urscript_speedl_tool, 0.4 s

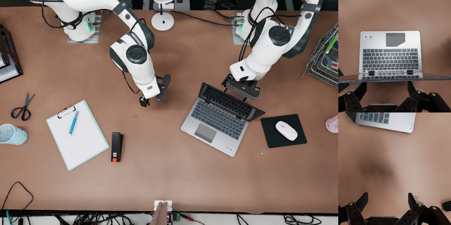R -87 913 385, 6 100 -2, -35 0 -94, 88. L 294 844 357, -11 98 -17, -87 -2 49, 89. Camera 1039, 0 95 31, 100 0 0

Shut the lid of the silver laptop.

speedl(in_tool([0.000, 0.000, 0.000, 0.00, 0.00, 0.00]), a=5) # right
rq_move(0) # right
speedl(in_tool([0.178, -0.002, 0.131, 0.00, 0.00, 0.00]), a=5) # left
rq_move(0) # left
